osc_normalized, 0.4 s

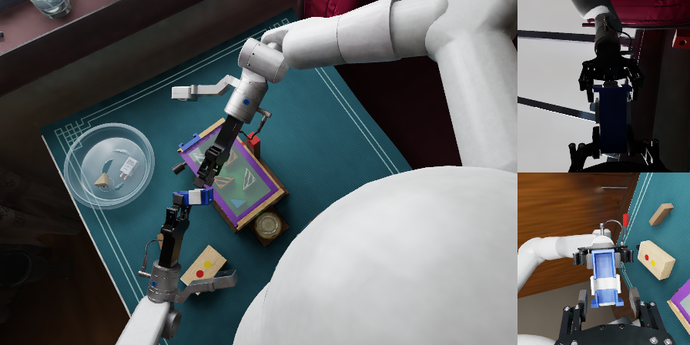R 329 56 222, -46 82 -33, 17 -29 -94, 51. L 319 121 204, 67 -66 33, 17 -30 -94, 30. Camera 124 56 916, 22 -14 -97, -52 -86 0

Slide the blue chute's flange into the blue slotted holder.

[-0.050, 0.075, -0.033, 0.004, -0.002, 0.014, -0.43, 0.000, 0.000, 0.000, 0.000, 0.000, 0.000, 0.48]
